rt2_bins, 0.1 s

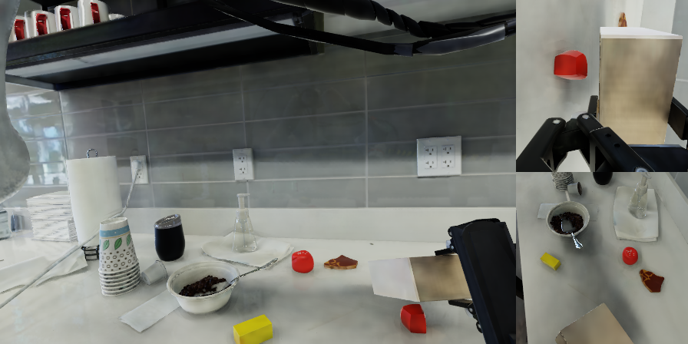R 444 -381 118, 75 49 -44, 39 21 90, 61. Camera -17 -312 333, 88 46 -11, 46 -89 -7

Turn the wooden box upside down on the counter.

0 127 139 128 128 126 128 192
